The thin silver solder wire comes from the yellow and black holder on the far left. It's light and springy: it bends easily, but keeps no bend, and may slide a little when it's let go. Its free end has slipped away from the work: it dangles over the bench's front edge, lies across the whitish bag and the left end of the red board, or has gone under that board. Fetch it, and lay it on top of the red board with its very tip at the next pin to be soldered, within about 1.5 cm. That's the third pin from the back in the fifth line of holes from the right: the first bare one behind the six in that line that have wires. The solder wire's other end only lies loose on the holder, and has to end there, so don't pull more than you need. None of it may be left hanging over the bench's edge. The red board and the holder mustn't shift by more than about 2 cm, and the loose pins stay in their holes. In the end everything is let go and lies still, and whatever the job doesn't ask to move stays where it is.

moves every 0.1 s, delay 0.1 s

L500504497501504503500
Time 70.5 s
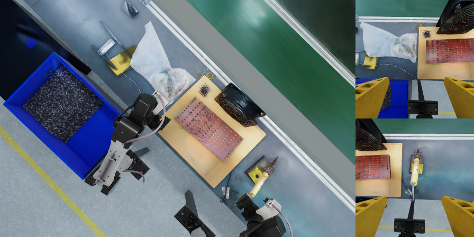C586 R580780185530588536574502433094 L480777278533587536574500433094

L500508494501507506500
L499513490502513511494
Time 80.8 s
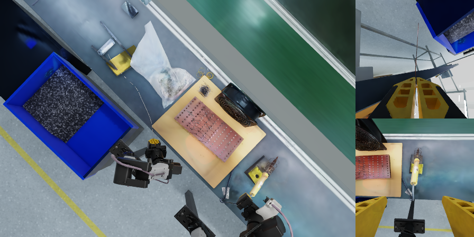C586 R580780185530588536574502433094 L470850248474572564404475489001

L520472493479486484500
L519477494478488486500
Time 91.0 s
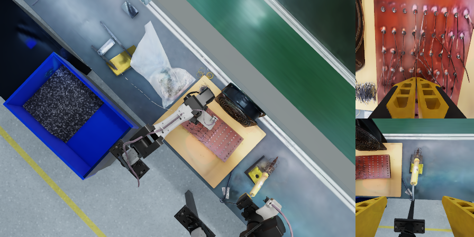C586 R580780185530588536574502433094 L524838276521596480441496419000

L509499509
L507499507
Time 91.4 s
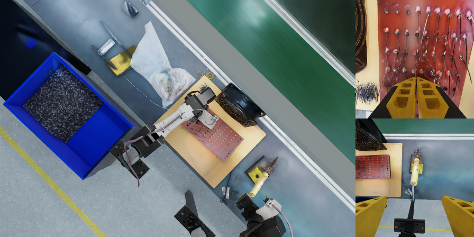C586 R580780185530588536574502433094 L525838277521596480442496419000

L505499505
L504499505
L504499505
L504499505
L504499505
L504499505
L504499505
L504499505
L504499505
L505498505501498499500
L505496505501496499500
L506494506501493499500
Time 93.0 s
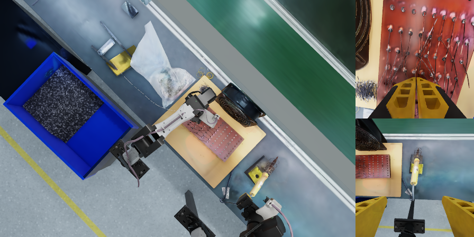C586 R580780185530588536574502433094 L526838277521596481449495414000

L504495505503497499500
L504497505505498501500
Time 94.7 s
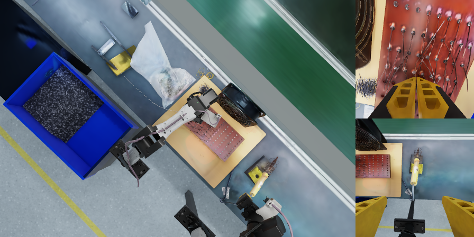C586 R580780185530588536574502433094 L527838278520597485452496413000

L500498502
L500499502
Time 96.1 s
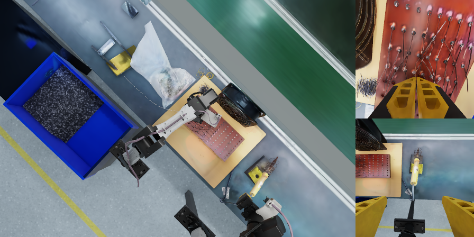C586 R580780185530588536574502433094 L527838278520597486451497413000

L498498497498514497500
L497498495497516496500
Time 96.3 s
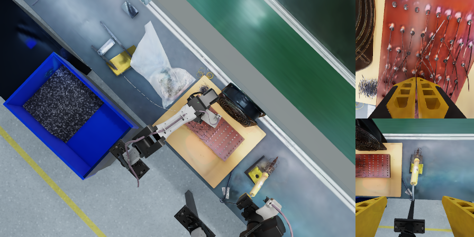C586 R580780185530588536574502433094 L527838278519597486447498415000

L497498494496517496500
L496498495495513497500
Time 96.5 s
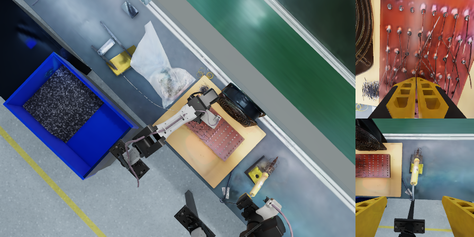C586 R580780185530588536574502433094 L527838279519597486441500420000

L496498495494509497500
L497498495494505498500
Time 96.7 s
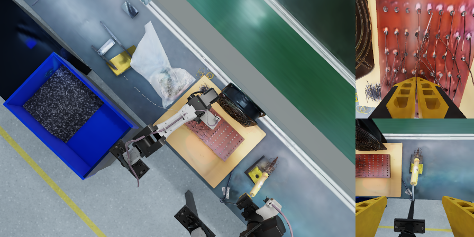C586 R580780185530588536574502433094 L527838279519597485437501423000

L497498494495503498500
L497498495495502498500
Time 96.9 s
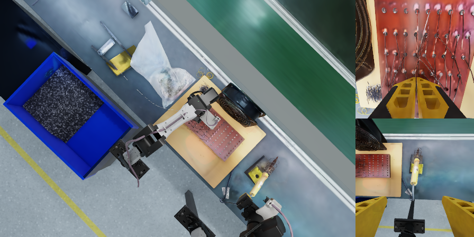C586 R580780185530588536574502433094 L527838279519597484436500423000

L496498494494502499500
L496498494495502499500
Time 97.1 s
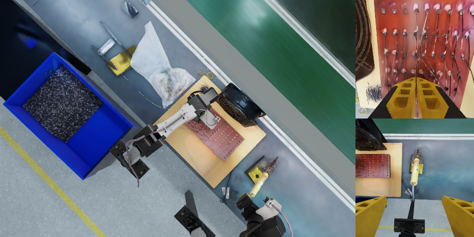C586 R580780185530588536574502433094 L527838279519597483436500423000

L500498494496501498500
L503498494497501498500
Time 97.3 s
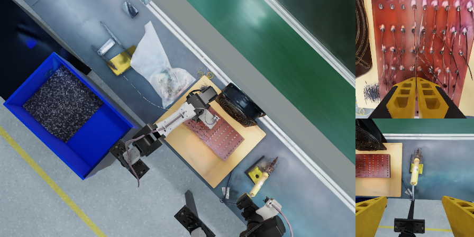C586 R580780185530588536574502433094 L526838279519596482435499424000

L502498494
L501499496
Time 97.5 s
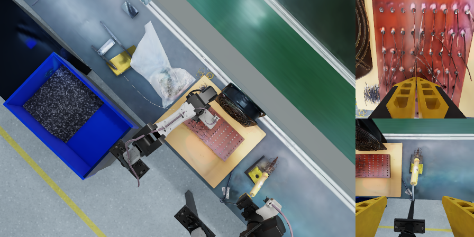C586 R580780185530588536574502433094 L526838279520596481435498424000

L501499497
L500499498
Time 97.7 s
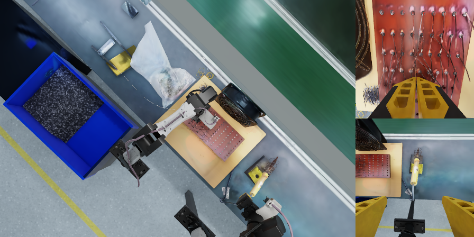C586 R580780185530588536574502433094 L527838279520596480435498424000

hold
hold
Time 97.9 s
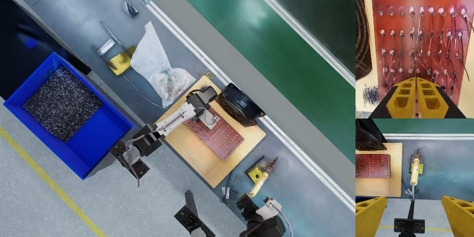C586 R580780185530588536574502433094 L527838278521596480435498424000

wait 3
L500494500500500499500
L500488500
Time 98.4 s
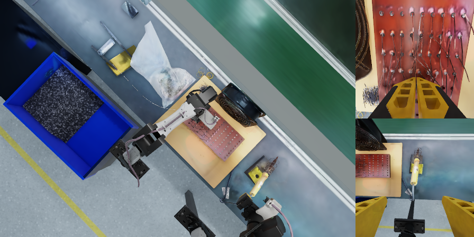C586 R580780185530588536574502433094 L526838278520596479435497424000

L501483500499500497500
L504477502500500495500
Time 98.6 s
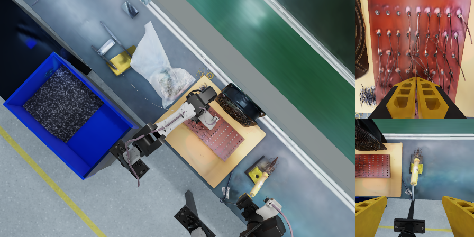C586 R580780185530588536574502433094 L525837277519596477435495424000

L505480504501500495500
L505482506502500495500
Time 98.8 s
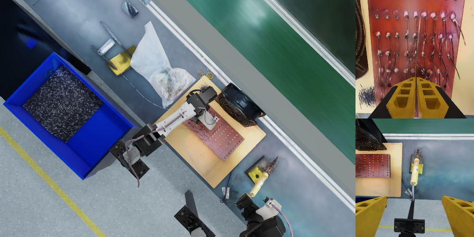C586 R580780185530588536574502433094 L526836277519595476435494424000

L504485506502500496500
L503487506502500496500
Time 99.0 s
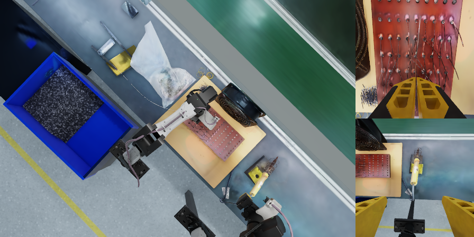C586 R580780185530588536574502433094 L526836277520595476435494425000

L503488506502500496500
L503489506502500496500
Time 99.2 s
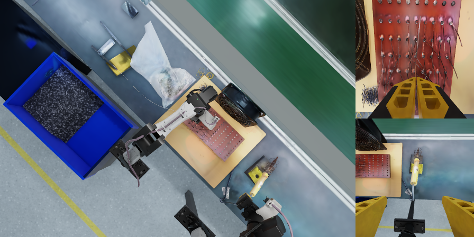C586 R580780185530588536574502433094 L526835277520595476434494425000

L502489506502499497500
L502491503502500498500
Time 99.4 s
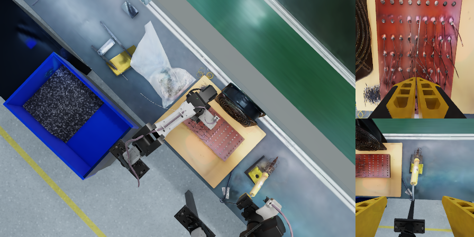C586 R580780185530588536574502433094 L526834278521595476435496424000

L501493502
L500496500
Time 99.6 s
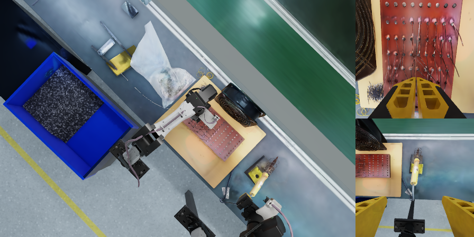C586 R580780185530588536574502433094 L527833278523595477435497424000

hold
hold
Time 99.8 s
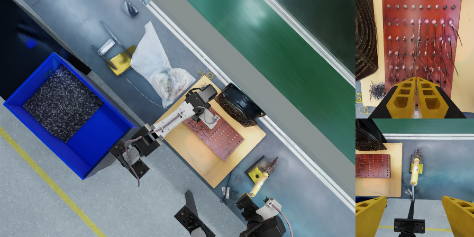C586 R580780185530588536574502433094 L527832278523595477434498424000

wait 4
L502501503501499501500
L504501507501497501500
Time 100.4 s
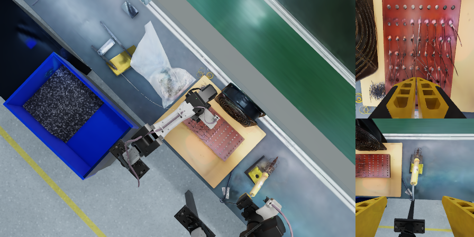C586 R580780185530588536574502433094 L527832278523595477434498424000

L507502510502496502500
L507506512502495504500
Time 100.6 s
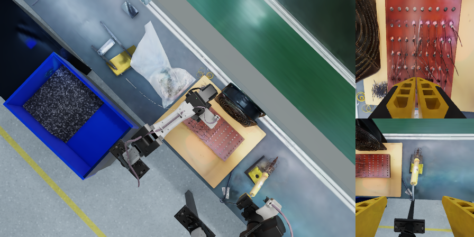C586 R580780185530588536574502433094 L528830279525595479435500424000

L504513509501495505500
L501520506500496506500
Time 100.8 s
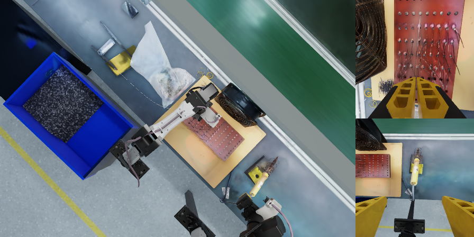C586 R580780185530588536574502433094 L529828281526595481436502423000

L498526503500497508500
L498528502500498508500
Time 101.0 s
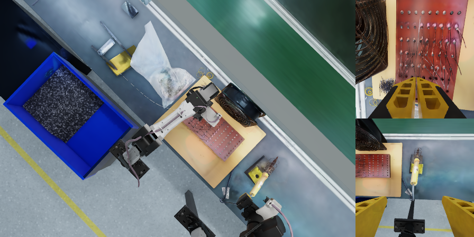C586 R580780185530588536574502433094 L529829281525595482437502423000

L498529502501498508500
L498530501501498508500
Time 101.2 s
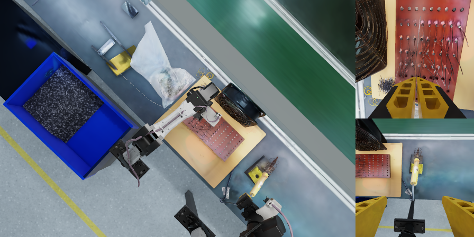C586 R580780185530588536574502433094 L529830282524596483437502422000

L497531499501498509500
L496534497500498510500
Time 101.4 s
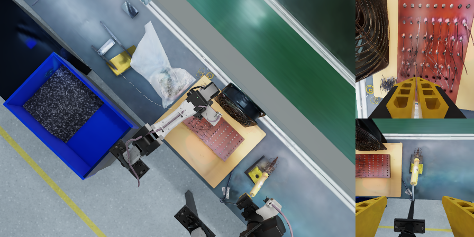C586 R580780185530588536574502433094 L530830283524596485438504422000

L496533495499499510500
L495531494498499509500
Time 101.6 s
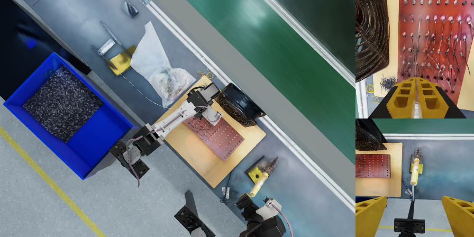C586 R580780185530588536574502433094 L530831283523596486438503422000

L495528494498499508500
L495526495498499508500
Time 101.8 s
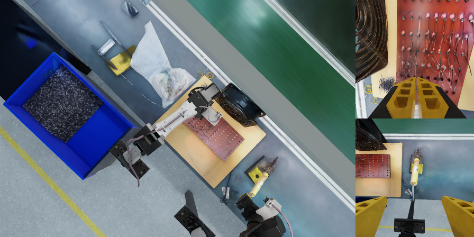C586 R580780185530588536574502433094 L529832283522597486438503422000

L496525495498499507500
L496525495498499507500
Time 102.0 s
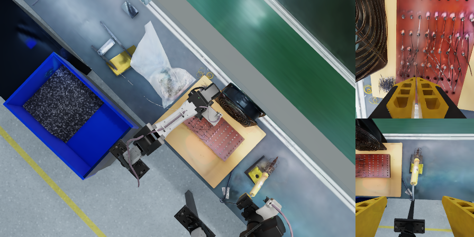C586 R580780185530588536574502433094 L529833283521597486438502421000

L497521495498500506500
L497513497499500504500
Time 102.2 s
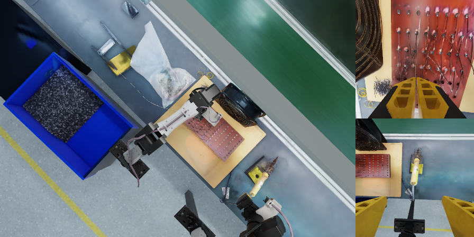C586 R580780185530588536574502433094 L529837282517597485438498421000

L499504499
hold
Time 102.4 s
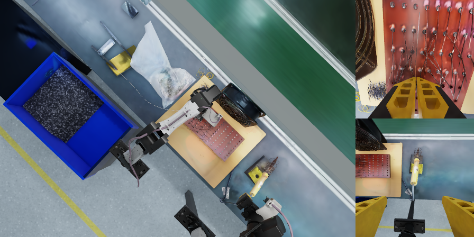C586 R580780185530588536574502433094 L528838282516598484438497421000

hold
hold
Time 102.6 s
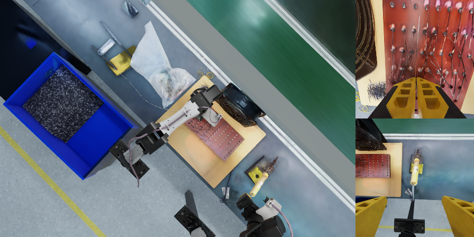C586 R580780185530588536574502433094 L528838282516598485438497421000

L501500499
L503500497
L503500497
L503500498
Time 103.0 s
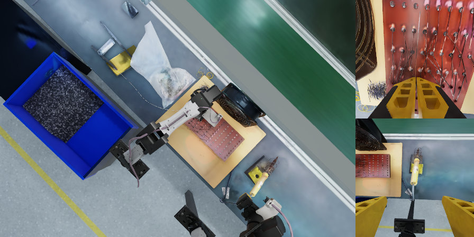C586 R580780185530588536574502433094 L528838282515598485439497421000

L503500498500500499514
L503500498500500499513
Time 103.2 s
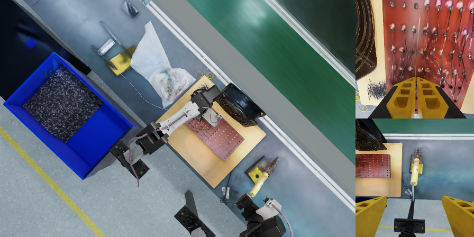C586 R580780185530588536574502433094 L529838282515598485439498421002

L502500498499500500509
hold
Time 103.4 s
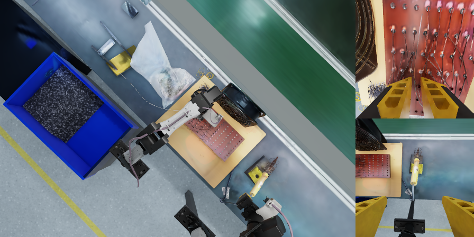C586 R580780185530588536574502433094 L529838281516598485439498421013

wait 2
L502499499
L502499499
L502499499
L502499500
L502499500
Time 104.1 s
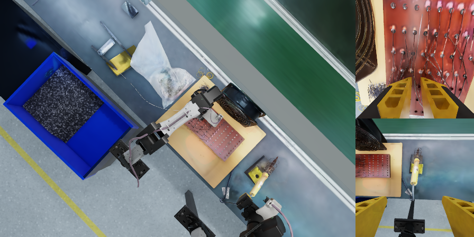C586 R580780185530588536574502433094 L529838281515598485439498421013

L502499500
hold
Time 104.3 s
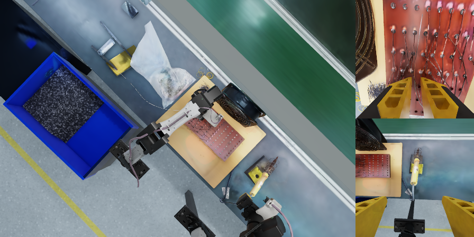C586 R580780185530588536574502433094 L529838281515598485439498421013

hold
L501491500500500499507
L501483500500500499507
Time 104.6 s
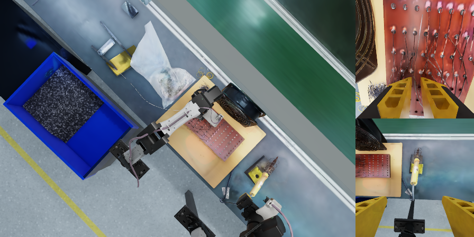C586 R580780185530588536574502433094 L529838281515598485439497421017

L500471500500500498514
L499462501501500497510
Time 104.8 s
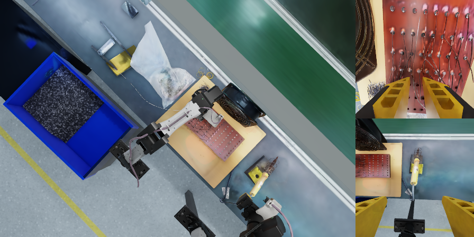C586 R580780185530588536574502433094 L529836281514598484439496421023

L491455498497500491505
L483449496494500485500
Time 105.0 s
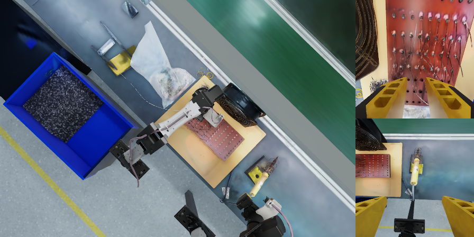C586 R580780185530588536574502433094 L528832279514597481439493421030

L476441494491500480500
L469438493490500478500
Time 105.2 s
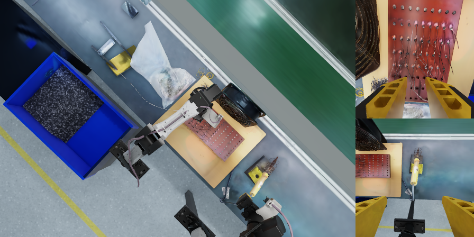C586 R580780185530588536574502433094 L525824279521595477439494421030

L478456493493501484500
L488476493496502489500
